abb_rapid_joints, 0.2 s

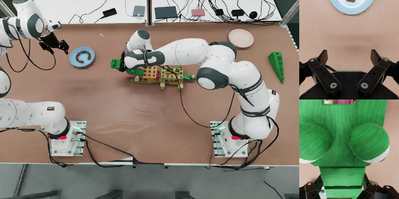R joints 59 44 -2 -83 27 154 129, 426 194 144, 9 48 -87, -100 7 -6, 78. L joints 6 -19 -2 -141 0 121 4, 431 553 266, 0 1 -100, -2 -100 -1, 88. Camera -268 -27 1087, 42 2 -91, 0 -100 -2
T_ROB_R: MoveAbsJ [59.1,44.1,-2.0,-83.2,27.4,153.6,128.6], vmax, fine, tool0;
T_ROB_R: g_MoveTo 78.0;
T_ROB_L: MoveAbsJ [6.2,-19.1,-1.8,-140.7,-0.4,120.9,4.3], vmax, fine, tool0;
T_ROB_L: g_MoveTo 88.1;

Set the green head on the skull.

T_ROB_R: MoveAbsJ [59.6,45.9,-2.4,-82.7,26.9,154.7,128.9], vmax, fine, tool0;
T_ROB_R: g_MoveTo 37.8;
T_ROB_L: g_MoveTo 88.6;
